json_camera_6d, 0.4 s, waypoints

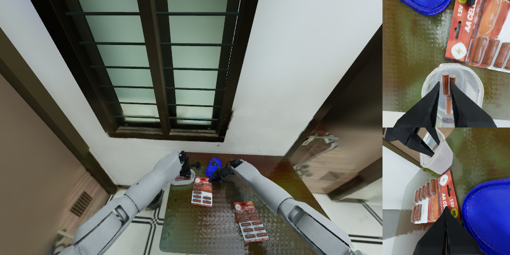R 128 362 824, -81 56 16, 22 3 98, 0. L -25 330 840, 20 76 61, 6 62 -79, 23. Base. Camera 804, 1 -79 -61
{"right": {"position": [0.128, 0.362, 0.824], "rotation": [-0.546, -0.825, 0.147, 0.218, 0.030, 0.976], "gripper": 0.000}, "left": {"position": [-0.025, 0.330, 0.840], "rotation": [0.979, -0.190, -0.075, 0.059, 0.616, -0.785], "gripper": 0.023}, "base": [0.000, 0.000, 0.000]}

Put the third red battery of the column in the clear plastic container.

{"right": {"position": [0.127, 0.360, 0.824], "rotation": [-0.589, -0.785, 0.192, 0.264, 0.038, 0.964], "gripper": 0.000}, "left": {"position": [-0.016, 0.310, 0.812], "rotation": [0.978, -0.193, -0.083, 0.051, 0.601, -0.798], "gripper": 0.022}, "base": [0.000, 0.000, 0.000]}
